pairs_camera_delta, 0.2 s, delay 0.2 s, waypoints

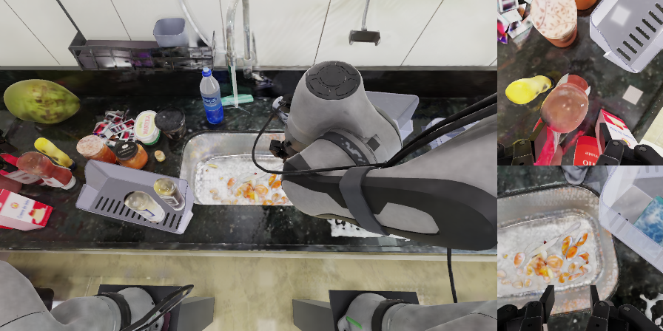R 123 -15 635, 5 28 96, 98 17 -10, 44. L -616 -17 600, 2 47 88, 45 78 -43, 62. Camera 863, -1 -47 -88

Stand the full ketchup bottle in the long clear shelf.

R: position x=+0 y=+0 z=+0 rotation rx=-0.4 ry=+0.0 rz=-0.3 grip=+1 | L: position x=-61 y=-10 z=+8 rotation rx=-0.1 ry=-1.4 rz=-2.4 grip=-1
